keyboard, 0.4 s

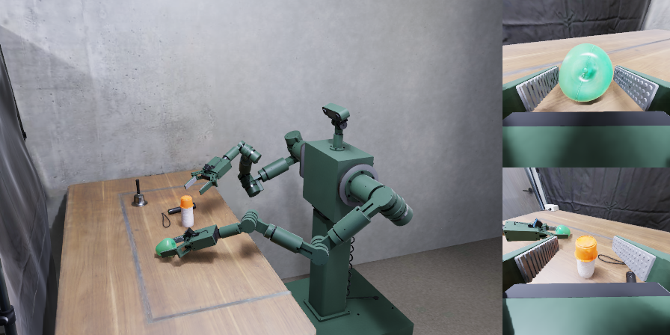R -254 750 1766, -60 36 -72, -77 0 64, 84. L -332 878 1493, -94 34 9, 10 0 100, 83. Base. Camera 906, 0 34 94, 100 0 0

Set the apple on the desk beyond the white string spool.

L> a2 f2 x29
